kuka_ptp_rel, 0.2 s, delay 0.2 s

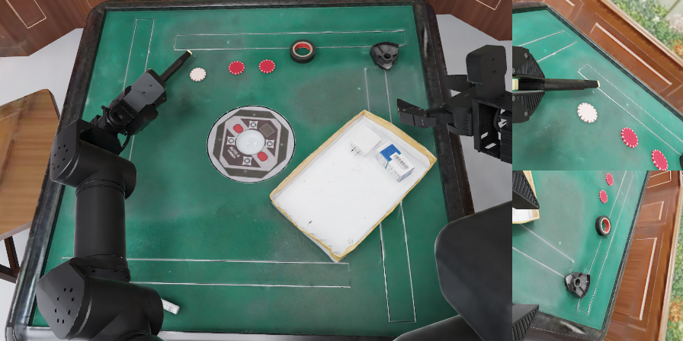R joints 3 -14 -9 -146 -33 83 -11, 477 -231 118, 80 13 -59, 16 -99 0, 108. L joints -53 36 -46 -51 -1 1 -31, 729 273 52, 76 -33 -56, -65 -44 -62, 15. Camera 75 197 848, 43 -9 -90, -31 -95 -6

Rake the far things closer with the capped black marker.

L: PTP_REL {A1 2.93, A2 -2.40, A3 5.24, A4 -5.51, A5 7.74, A6 9.87, A7 10.22}
L: GRIP(0.0)
